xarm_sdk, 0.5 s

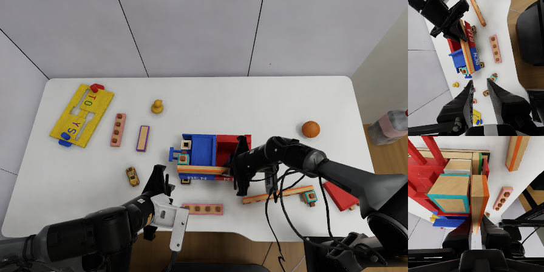R 224 -33 111, 3 53 -85, -100 5 -1, 15. L 136 117 221, 43 -26 -87, -86 18 -48, 30. Camera 12 8 854, 40 3 -92, 0 -100 -4
right.set_servo_cartesian([224.3, -32.9, 110.7, -179.6, 31.7, -92.9])
right.set_gripper_position(131)
left.set_servo_cartesian([135.9, 116.7, 220.6, -151.3, -8.4, -106.2])
left.set_gripper_position(254)

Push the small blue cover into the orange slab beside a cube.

right.set_servo_cartesian([209.0, -40.5, 83.1, -184.7, 29.3, -94.6])
right.set_gripper_position(0)
left.set_servo_cartesian([136.1, 116.8, 220.5, -151.2, -8.3, -106.2])
left.set_gripper_position(258)
